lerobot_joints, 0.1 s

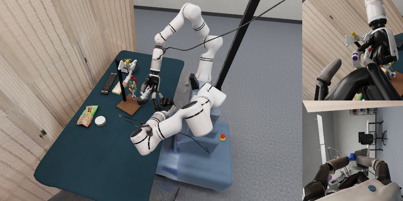R joints 135 -56 -20 -88 38 -37 100, 337 177 365, 31 95 9, -3 11 -99, 13, tips 14 97 113, 4 114 148, -8 77 94, -25 82 78, -43 76 77. L joints -28 -35 -28 -71 -7 -109 -81, 240 225 425, 73 -68 8, -47 -58 -66, 38, tips 21 92 122, 45 124 143, 34 76 79, 51 74 70, 61 81 51. Camera 133 785 1053, 15 -63 -76, -97 -24 0
{"right_j1.pos": 134.7, "right_j2.pos": -56.0, "right_j3.pos": -19.6, "right_j4.pos": -87.6, "right_j5.pos": 38.4, "right_j6.pos": -36.9, "right_j7.pos": 100.4, "right_grip.pos": 12, "right_thumb_x.pos": 14.2, "right_thumb_y.pos": 96.8, "right_thumb_z.pos": 112.7, "right_index_x.pos": 4.5, "right_index_y.pos": 113.9, "right_index_z.pos": 147.9, "right_middle_x.pos": -8.0, "right_middle_y.pos": 77.4, "right_middle_z.pos": 93.8, "right_ring_x.pos": -24.7, "right_ring_y.pos": 81.6, "right_ring_z.pos": 77.5, "right_little_x.pos": -43.2, "right_little_y.pos": 75.6, "right_little_z.pos": 77.1, "left_j1.pos": -27.7, "left_j2.pos": -35.3, "left_j3.pos": -28.3, "left_j4.pos": -71.3, "left_j5.pos": -6.7, "left_j6.pos": -108.8, "left_j7.pos": -81.3, "left_grip.pos": 38, "left_thumb_x.pos": 21.2, "left_thumb_y.pos": 91.7, "left_thumb_z.pos": 122.3, "left_index_x.pos": 44.5, "left_index_y.pos": 124.0, "left_index_z.pos": 143.0, "left_middle_x.pos": 34.2, "left_middle_y.pos": 75.6, "left_middle_z.pos": 78.7, "left_ring_x.pos": 51.0, "left_ring_y.pos": 74.4, "left_ring_z.pos": 69.8, "left_little_x.pos": 60.8, "left_little_y.pos": 80.5, "left_little_z.pos": 51.3}

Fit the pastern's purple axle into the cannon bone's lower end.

{"right_j1.pos": 134.7, "right_j2.pos": -56.0, "right_j3.pos": -19.6, "right_j4.pos": -87.6, "right_j5.pos": 38.4, "right_j6.pos": -36.9, "right_j7.pos": 100.4, "right_grip.pos": 0, "right_thumb_x.pos": 14.2, "right_thumb_y.pos": 96.7, "right_thumb_z.pos": 112.7, "right_index_x.pos": 4.5, "right_index_y.pos": 113.2, "right_index_z.pos": 147.7, "right_middle_x.pos": -8.0, "right_middle_y.pos": 77.4, "right_middle_z.pos": 93.8, "right_ring_x.pos": -24.7, "right_ring_y.pos": 81.6, "right_ring_z.pos": 77.5, "right_little_x.pos": -43.2, "right_little_y.pos": 75.6, "right_little_z.pos": 77.0, "left_j1.pos": -28.9, "left_j2.pos": -36.4, "left_j3.pos": -25.9, "left_j4.pos": -71.4, "left_j5.pos": -8.4, "left_j6.pos": -108.7, "left_j7.pos": -89.0, "left_grip.pos": 35, "left_thumb_x.pos": 21.2, "left_thumb_y.pos": 91.7, "left_thumb_z.pos": 122.3, "left_index_x.pos": 44.5, "left_index_y.pos": 124.0, "left_index_z.pos": 143.0, "left_middle_x.pos": 34.2, "left_middle_y.pos": 75.6, "left_middle_z.pos": 78.6, "left_ring_x.pos": 50.9, "left_ring_y.pos": 74.4, "left_ring_z.pos": 69.8, "left_little_x.pos": 60.8, "left_little_y.pos": 80.5, "left_little_z.pos": 51.3}
